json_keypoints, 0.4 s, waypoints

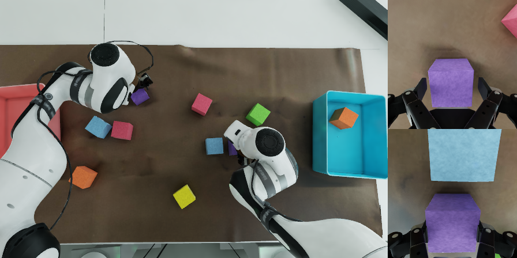R 501 -185 41, 0 0 -100, 100 8 0, 61. L 716 220 47, 0 0 -100, -52 85 0, 87. Camera 461 16 899, 13 -3 -99, 0 -100 3
{"right": {"points": [500.1, -184.2, 161.3, 460.0, -187.7, 41.1, 541.2, -181.4, 41.5]}, "left": {"points": [716.0, 219.6, 167.4, 688.1, 265.2, 47.4, 743.9, 173.9, 47.4]}}

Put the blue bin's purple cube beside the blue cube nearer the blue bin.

{"right": {"points": [505.2, -181.7, 161.4, 485.1, -183.7, 41.3, 526.3, -180.7, 41.4]}, "left": {"points": [716.7, 218.8, 164.2, 688.6, 264.0, 43.9, 745.6, 172.7, 44.4]}}
